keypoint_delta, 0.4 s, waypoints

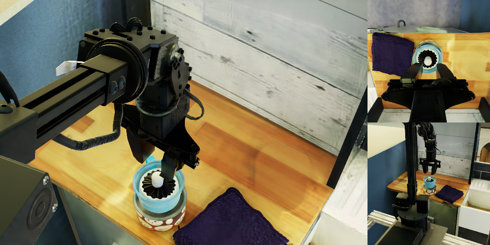R -28 484 330, -1 100 -1, -81 0 58, 23. Camera 595, 0 79 62, 100 0 0

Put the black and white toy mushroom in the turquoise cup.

R499459501521500489482500517
